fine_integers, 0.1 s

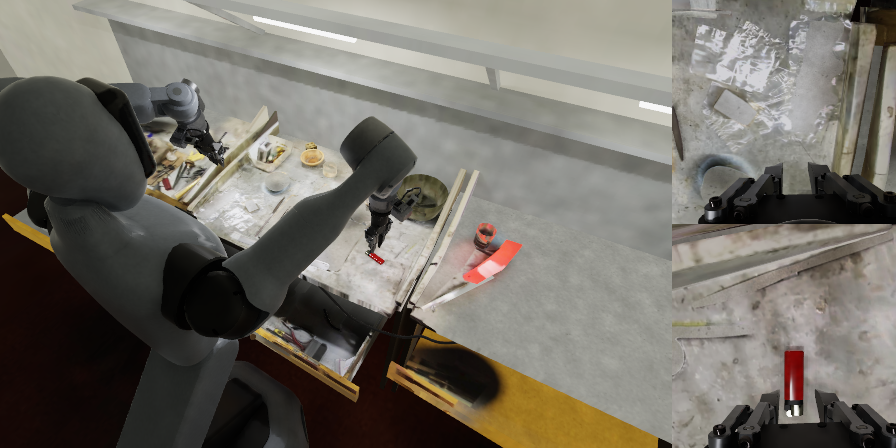R 529 -239 55, 0 0 -100, -98 20 0, 32. L 482 333 179, 29 7 -95, -17 99 2, 22. Camera -191 -534 1009, 57 35 -74, 52 -85 0
52935,-23934,5520,-19834,24331,29,3170,48210,33330,17919,-2354,28303,695,2245

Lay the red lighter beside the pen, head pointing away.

53168,-23801,3875,-19620,24495,24,3694,48188,33356,17910,-2357,28303,709,2390
